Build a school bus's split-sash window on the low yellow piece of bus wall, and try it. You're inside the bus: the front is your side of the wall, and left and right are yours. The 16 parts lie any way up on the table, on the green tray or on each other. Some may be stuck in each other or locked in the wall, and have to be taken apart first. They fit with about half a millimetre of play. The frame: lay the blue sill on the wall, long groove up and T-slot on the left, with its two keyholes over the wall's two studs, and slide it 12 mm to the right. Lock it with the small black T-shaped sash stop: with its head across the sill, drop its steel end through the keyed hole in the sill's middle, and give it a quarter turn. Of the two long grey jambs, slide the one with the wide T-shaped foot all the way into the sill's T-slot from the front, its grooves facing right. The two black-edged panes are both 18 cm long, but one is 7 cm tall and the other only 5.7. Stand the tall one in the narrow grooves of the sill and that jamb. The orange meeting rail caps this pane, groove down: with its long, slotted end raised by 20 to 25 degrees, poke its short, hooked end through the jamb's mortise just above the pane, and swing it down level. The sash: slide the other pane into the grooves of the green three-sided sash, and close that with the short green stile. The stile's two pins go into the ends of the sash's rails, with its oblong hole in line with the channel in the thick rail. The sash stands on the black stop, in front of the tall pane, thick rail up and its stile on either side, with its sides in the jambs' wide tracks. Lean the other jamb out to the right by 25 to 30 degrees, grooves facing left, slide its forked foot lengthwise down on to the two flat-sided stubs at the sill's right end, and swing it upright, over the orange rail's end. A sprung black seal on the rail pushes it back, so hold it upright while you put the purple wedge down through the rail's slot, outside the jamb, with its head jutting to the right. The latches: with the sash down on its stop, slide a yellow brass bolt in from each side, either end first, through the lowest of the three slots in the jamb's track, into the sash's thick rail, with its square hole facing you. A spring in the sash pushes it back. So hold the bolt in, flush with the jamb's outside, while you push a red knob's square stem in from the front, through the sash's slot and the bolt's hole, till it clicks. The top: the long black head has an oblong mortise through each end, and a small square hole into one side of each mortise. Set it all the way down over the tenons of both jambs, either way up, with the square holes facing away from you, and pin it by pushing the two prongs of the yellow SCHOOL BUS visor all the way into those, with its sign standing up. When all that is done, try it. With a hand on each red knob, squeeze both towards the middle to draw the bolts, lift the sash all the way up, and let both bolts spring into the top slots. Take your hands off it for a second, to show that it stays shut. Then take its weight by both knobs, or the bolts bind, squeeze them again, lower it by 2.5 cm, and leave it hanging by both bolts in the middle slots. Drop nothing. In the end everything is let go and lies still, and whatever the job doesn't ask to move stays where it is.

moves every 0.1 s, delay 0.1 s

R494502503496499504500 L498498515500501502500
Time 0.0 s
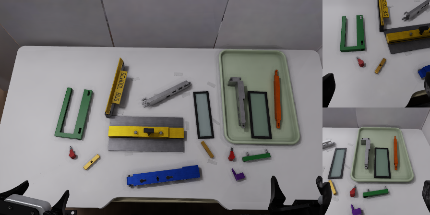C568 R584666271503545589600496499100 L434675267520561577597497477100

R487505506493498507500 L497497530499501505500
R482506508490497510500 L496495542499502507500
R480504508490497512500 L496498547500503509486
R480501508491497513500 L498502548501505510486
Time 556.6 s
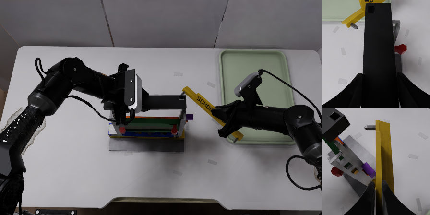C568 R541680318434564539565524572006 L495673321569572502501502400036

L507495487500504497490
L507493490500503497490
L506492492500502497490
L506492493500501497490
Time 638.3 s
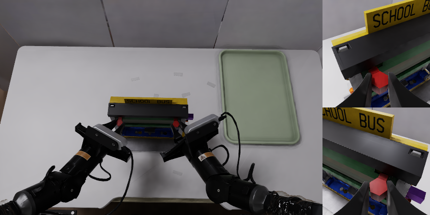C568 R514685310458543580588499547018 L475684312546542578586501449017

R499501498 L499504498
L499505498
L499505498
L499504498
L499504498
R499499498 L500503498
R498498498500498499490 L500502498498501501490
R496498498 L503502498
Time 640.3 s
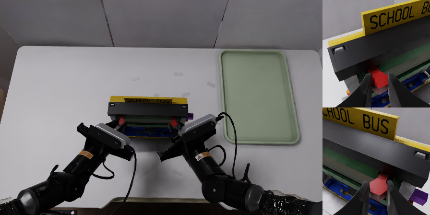C568 R513685311459543580589498546018 L477683312544542579587500451017

R491498497499497500490 L507503497499503502490
R492497497 L507503497499503502490
R492497497500497500490 L507503497499503502490
R491498497500497500490 L507503497499503501490
R491498497499497500490 L507503497499503501490
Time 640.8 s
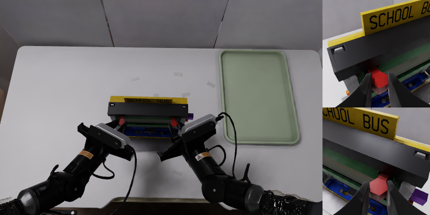C568 R513685311459543580589498546018 L477683312545542579587501451017

R491498497499497500490 L507503497499503501490
R491498497499496500490 L506503497499503502490
R491497497499497500490 L507502497499503502490
R491495498 L508500497499503502490
R490494498 L509500497499503501490
R489495498 L510500497499503501490
R487495498 L511500497499503501490
R486495498500497501490 L511500497499503501490
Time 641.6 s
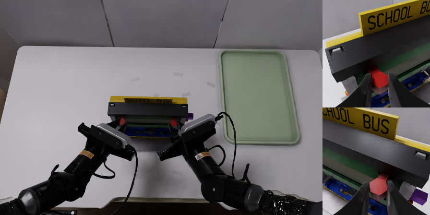C568 R512685311459544580589498546018 L478684312545543578587501450017

R488495498 L509499498
R490492499 L508496499
R490490499501498502490 L508493499
R490489499501498502490 L508493499
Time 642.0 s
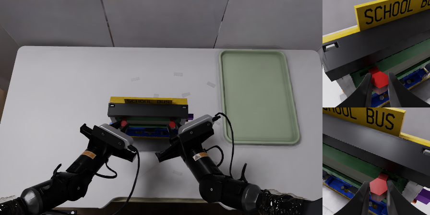C568 R512686310460546579589498546018 L478685312544545578587501450017

R490489499501498502490 L508493499
R491489500501498502490 L508493499
R491489500502497502490 L508493499
R491489500502497502490 L508493499
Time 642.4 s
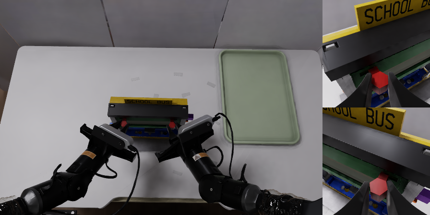C568 R512686310460546579589498546018 L478685311544545577587501450017

R491489500501498502490 L508493499
R491489500501498502490 L508493499
R491489500502497502490 L507493500
R490489500502497502490 L507494500
R490489500502497502490 L506495499
R490489499502497502490 L505495499
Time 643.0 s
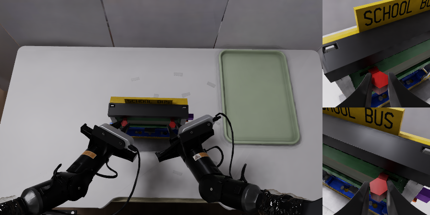C568 R512686310460546579589498545018 L478685312544545578587501450017

R490489499502497502490 L506495499
R490489500502497502490 L506495499
R490489499502497502490 L506495499
R490489499502497502490 L505495499
R490489499502497502490 L505495499
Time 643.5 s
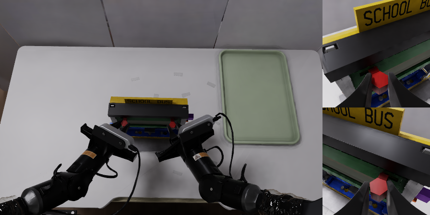C568 R512686310460546579589499545018 L478685312544545578587501450017

R490489499502497502490 L506495499
R490489499502497502490 L506495499
R490489499502497502490 L506495499
R491490500502497502490 L506495499
R491491499502497501490 L506496499
R492492499501497501490 L506496498
R492492499501497501490 L506496498
R492492499501497501490 L506496498
R492492499502497501490 L506496498
R492492499502498501490 L506496498
R492492499501498501490 L506496498
R492492499501497501490 L506496498
R492492499501497501490 L506496498
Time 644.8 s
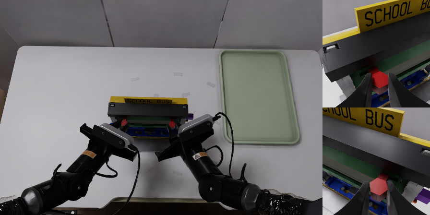C568 R512686310460546580589498545018 L478685312544545578587501451017

R492492498501497502490 L507496498
R492492499501497501490 L507496498
R493495499501498502490 L506499498
R493497499501497501490 L506501498501503500490
R493499499501498502490 L506503498501503500490
R493502498501497501490 L506506497501503501490
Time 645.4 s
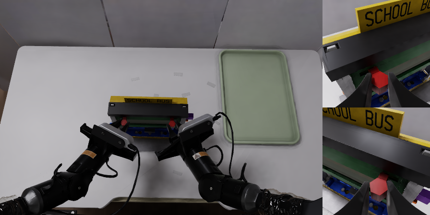C568 R512686311460545580589499545018 L478685312544544578588499452017

R493504497501497501490 L506507497501504501490
R493505497501497500490 L506507497501504501490
R493503498 L506506497501504501490
R494502498501497500490 L506504498501503501490
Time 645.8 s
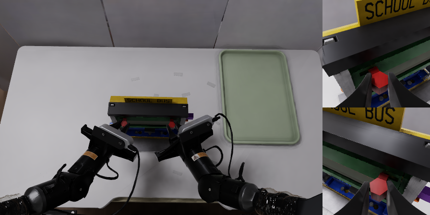C568 R512688311460545580589499545018 L478687312544544578588499452017

R494499498501497501490 L506502498501503501490
R494498498502497501490 L506501498501503501490
R493497498502497500490 L506499498502504501490
R494496498 L506499498502504501490
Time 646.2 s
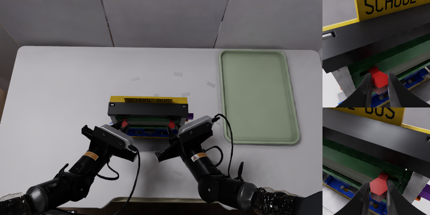C568 R512689311460545579589500545018 L478688312543545578588499452017

R494495498 L506498498502504501490
R494495498 L506498498502503501490
R493495498 L506498498502503501490
R494495498 L506498498502503501490
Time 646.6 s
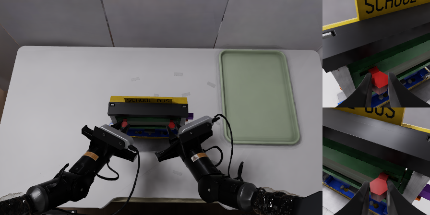C568 R512689311460545579589500545018 L478689312544545578588499452017

R494495498 L506498498502503501490
R493495498 L506498498502503501490
R494495498 L506498498502503501490
R494495498 L506498498502503501490
R493495498 L506498498502504501490
R495496498502498500490 L504499498502503501490
R497497498502499500490 L503500498
R499497498 L501500498
R500497498502500500490 L499500498501502501490
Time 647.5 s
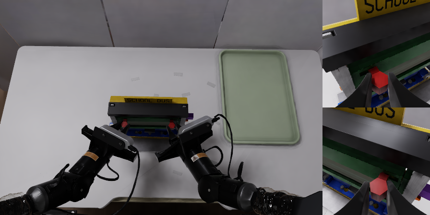C568 R512689311460545580589500545018 L478689312544544578587500451017

R502497498 L498499498
R504497499 L496499498
R505497499 L495499499
R507497499501501500490 L493499499
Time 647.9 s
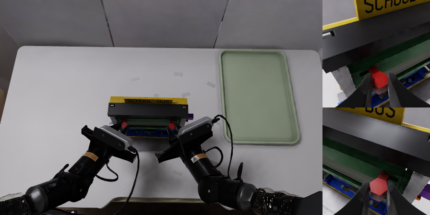C568 R512690310459545579589499546018 L478689311545545577586500450017

R509496500 L492499500501499500490
R510496500 L490499500
R512497501501502500490 L489499501
R513498501501503500490 L487500501
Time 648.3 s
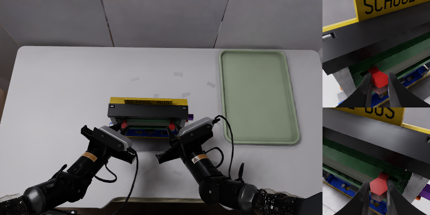C568 R512689310459545579589500546018 L478688311546545577586500448017

R513498502501503500490 L488500502
R512498502501503500490 L489501502
R512499502501503500490 L490502502501497500490
R512499503501503500490 L490502502500497500490
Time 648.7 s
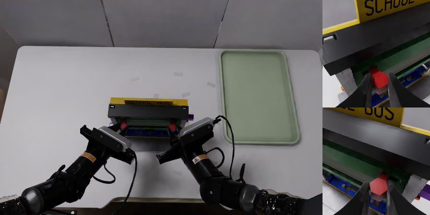C568 R512689309459545579589500546018 L478688311547544576585501448017

R512499503501503500490 L489502502501497500490
R512499503501503500490 L489502502501496500490
R512499503501503499490 L490502502500497500490
R512499503501503499490 L489502502500496500490
R512499503501503499490 L489502502500496500490
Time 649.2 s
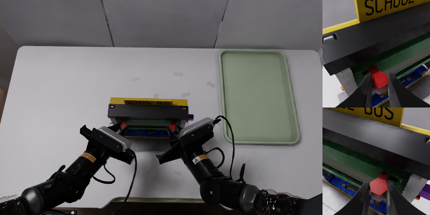C568 R512689309458545579588500547018 L477688311547544577585501448017

R512499503501503500490 L489502502500496500490
R512499503501503500490 L489502503500496500490
R512499503501503499490 L489501503500496500490
R512499503501503499490 L489501502500496500490
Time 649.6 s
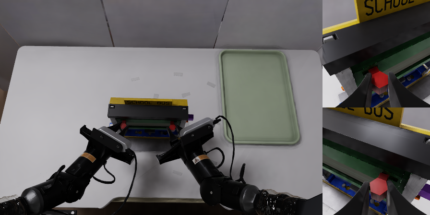C568 R512689309458545579588500547018 L477688311547544577585501448017

R511499503501504499490 L490502502500496500490
R511500503501505499490 L491503503500495500490
R510501503501506500490 L491503503500494499490
R509501504501506500490 L492503503500494499490
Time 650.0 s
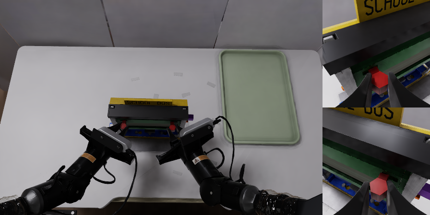C568 R512689309459545579589500546018 L477688310546544577586501448017

R509502505501506500490 L491504503500494500490
R510502505501505500490 L491505503500495500490
R510503505501505500490 L491505503500496500490
R511503505501505500490 L490506503499496500490
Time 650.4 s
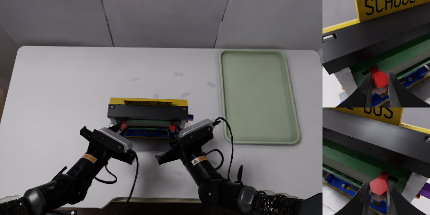C568 R512689309460544580589500545018 L477688311545544578586502450017

R511503504501505500490 L489505503499496500490
R512502504501505500490 L489504503500496500490
R513502505500504500490 L489504503500496500490
R513502505500504500490 L489504503500497500490
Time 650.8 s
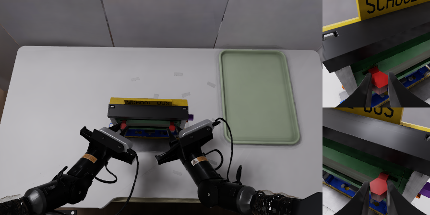C568 R512690309460544580590500544018 L477689311544544578587501450017

R513502504500504500490 L489504503500497500490
R512502504500504500490 L490504502500497500490
R512502504500504499490 L490504502500497500490
R512502504500504499490 L490504502500496500490
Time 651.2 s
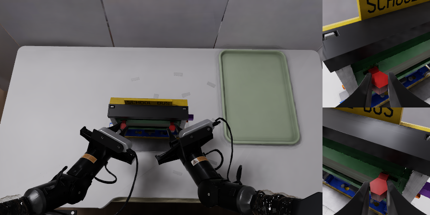C568 R512690309460544580590500544018 L477689311545544578587501450017

R512502504501504499490 L490503503500496500490
R512502504500504500490 L490503503500496500490
R512502504500504500490 L490504502500496500490
R512502504500504500490 L490503503500496500490
R512502504500504500490 L490503503500497500490
R512502504500504500490 L490503502500497500490
R512502504500504500490 L490503502500497500490
R511501504501504499490 L491504502500497500490
R509500504501503500490 L490503502500496500490
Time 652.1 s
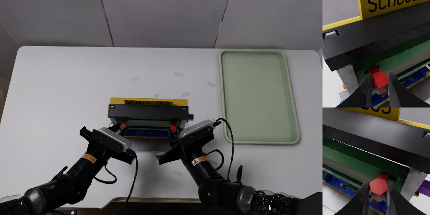C568 R513691309461545581590499544018 L477689311544544578587501450017

R507498504 L491503503500496500490
R506498504 L491502503500497500490
R505498503 L491502502500497500490
R504498503 L491502502500497500490
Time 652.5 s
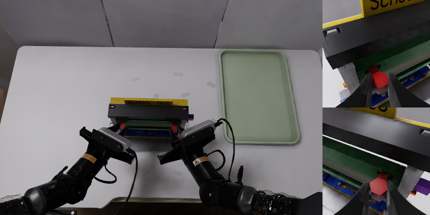C568 R514691309462545581590499544017 L477689311544544578587501451017

R505498503 L492502502
R505498503 L492501502
R505498503 L492501502
R505498503 L492502502
R505498503 L492502502500497500490
R505498503 L492501502500497500490
R504498503 L492501502500497500490
R503498503 L492502502500497499490
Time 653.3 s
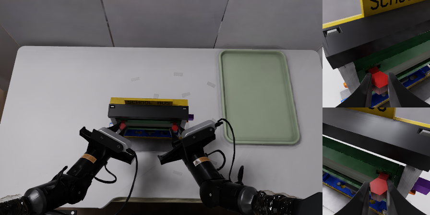C568 R514691309462545581590499543017 L476689311544544578587502451017

R503498503 L492501502500497499490
R504498503 L491501502500497499490
R505498503500503500490 L490501502500497500490
R505498503500503500490 L490501502500496500490
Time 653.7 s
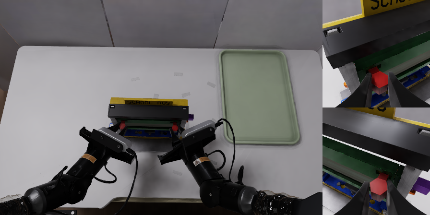C568 R514691309462545581590499543017 L476689311544544578587501451017

R506498503501503500490 L489501502500496500490
R506498503501503501490 L488501502500496500490
R507498503501504501490 L489501502500496499490
R506498503500503501490 L489501502500496499490
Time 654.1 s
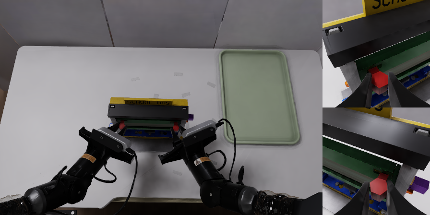C568 R515691309463545581590498543017 L476689311543545578587502451017

R505498503500503501490 L489501502500496499490
R505498503500503501490 L489501502501496499490
R505498503500503501490 L489501502501496499490
R505498503500503501490 L489501502500496499490
R505498503500503501490 L490501502500497499490
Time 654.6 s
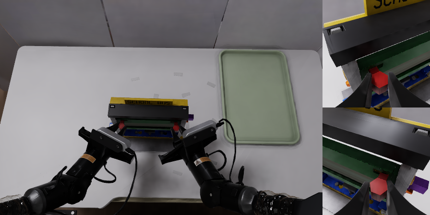C568 R515691309463545581591498542017 L476689311543544579588502452017

R505498503500503501490 L490501502500497500490
R504498502 L490501502500497499490
R504498502 L491501501500497500490
R503498502 L491501502500497500490
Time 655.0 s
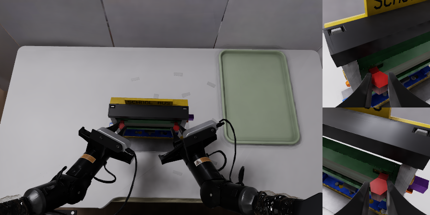C568 R515691309463545581591499542017 L476689311543544579587501451017

R503498502 L490501502500496500490
R503498502 L490501502500496499490
R503498502 L490501502500496499490
R503498502 L490501502500496499490
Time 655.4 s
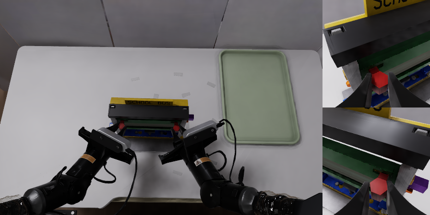C568 R515691309463545581591499542017 L476689311543544579587502451017

R503498502 L490501503500496499490
R503498502 L490501503500496499490
R502498502 L490501502500496499490
R502498502 L490502502500496499490
R502498502 L490502503500496499490
R502498502 L490502503500496499490
R502499502 L491502502500496499490
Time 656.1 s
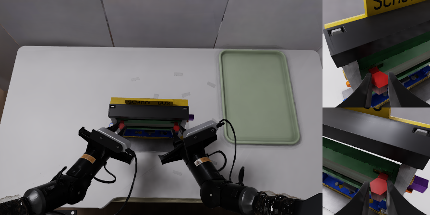C568 R515691309463545581591499542017 L476689311543544579587502451017

R501500502501500500490 L492503502500497499490
R501500502501500500514 L492503502500497499514
R502500502501500500511 L492503503500497499512
R502500502501500500508 L492503503500497500508
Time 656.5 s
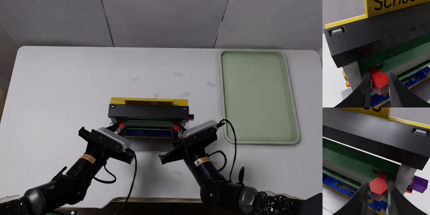C568 R515690309463544582591499542027 L476688311543543579587501451027

R501503501 L491506501498497501500
R501504501 L490508500498497501500
R501505501 L490509500497497501500
R501505501 L490509500497497501500
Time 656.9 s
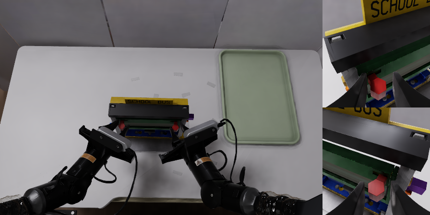C568 R515689309463543582591499542027 L477687312544542580587502451027

R501505501 L489509500497497501500
R501505501 L489510500497497501500
R501505501 L490510499497497501500
R501505501 L490510499497497501500
R501505501 L490510499497497501500
R501505501 L489510500497496501500
R501505501 L489510500497496501500
R501505500 L489510500497497501500
R502505500 L490509500497497500500
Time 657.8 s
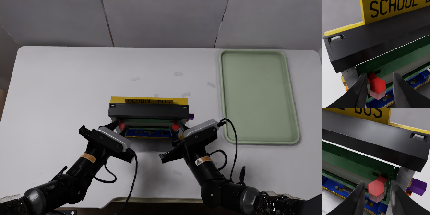C568 R515689310463543582591499542027 L477687312544541580587502451027

R502505500 L489510500497496500500
R501505500 L490510499497497501500
R501505500 L489510500497497501500
R501505500 L489510500497496501500
